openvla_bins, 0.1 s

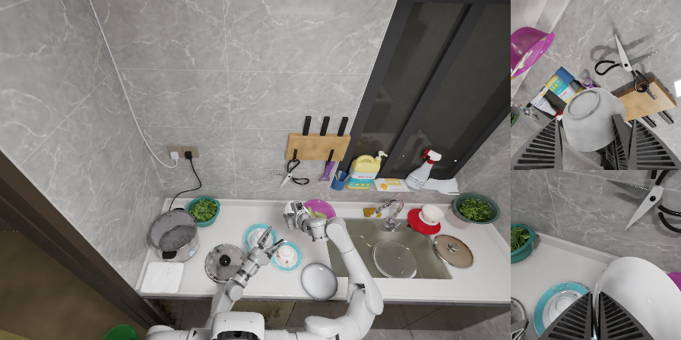R 162 238 1284, -25 2 97, 93 -25 25, 8. L 107 338 1280, 64 -67 38, -60 -74 -30, 92. Camera 1420, 2 -70 -71

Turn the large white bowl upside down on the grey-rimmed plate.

131 123 120 128 126 132 0 138 125 130 123 137 119 207
